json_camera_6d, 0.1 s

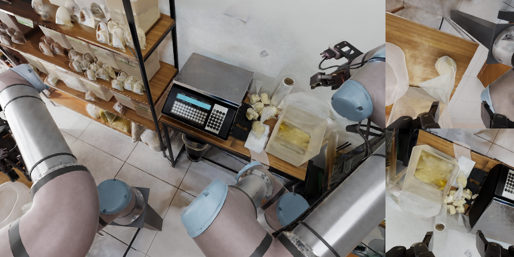R 427 -140 691, 3 1 100, -100 -8 3, 62. L -548 160 682, 15 86 49, 98 -6 -20, 60. Camera 1058, 2 -48 -88
{"right": {"position": [0.427, -0.140, 0.691], "rotation": [-0.076, 0.997, -0.009, -0.997, -0.075, 0.035], "gripper": 0.062}, "left": {"position": [-0.548, 0.160, 0.682], "rotation": [0.140, -0.510, 0.849, 0.979, -0.059, -0.197], "gripper": 0.060}}

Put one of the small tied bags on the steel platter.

{"right": {"position": [0.433, -0.145, 0.700], "rotation": [-0.100, 0.995, -0.028, -0.995, -0.099, 0.025], "gripper": 0.063}, "left": {"position": [-0.548, 0.159, 0.681], "rotation": [0.140, -0.511, 0.848, 0.979, -0.058, -0.197], "gripper": 0.060}}
